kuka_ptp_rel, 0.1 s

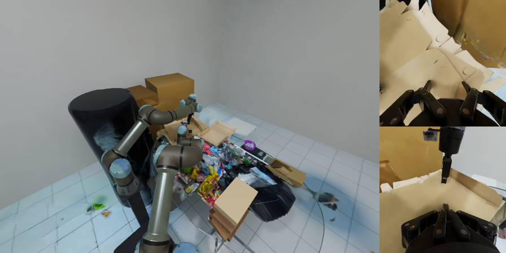R joints 129 -28 59 -172 -92 -178, 676 415 84, 62 48 -62, 60 -80 0, 0. L joints 94 -33 40 -95 -84 61, 821 526 78, -5 12 -99, 83 55 2, 84. Camera -87 -413 933, 57 59 -57, 72 -70 0

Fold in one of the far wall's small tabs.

R: PTP_REL {A1 0.00, A2 -0.02, A3 -0.07, A4 0.11, A5 0.00, A6 0.00}
R: GRIP(0.0)
L: PTP_REL {A1 -0.20, A2 0.02, A3 -0.11, A4 0.69, A5 0.01, A6 -4.26}
L: GRIP(84.3)
